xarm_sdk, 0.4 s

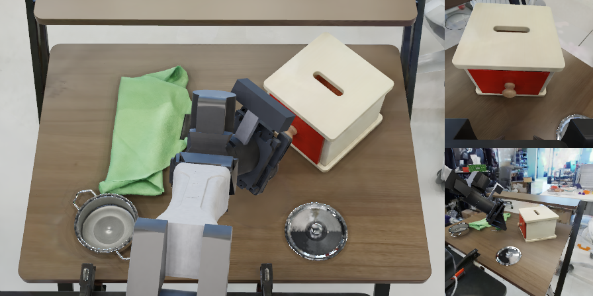R 526 -105 64, 55 -55 -62, -68 -73 4, 37. Camera -16 -63 1056, 50 2 -87, 4 -100 0
arm.set_servo_cartesian([526.2, -105.5, 64.4, 175.9, -51.4, -39.9])
arm.set_gripper_position(421)

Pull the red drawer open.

arm.set_servo_cartesian([544.4, -104.3, 76.1, 179.5, -54.9, -43.3])
arm.set_gripper_position(426)
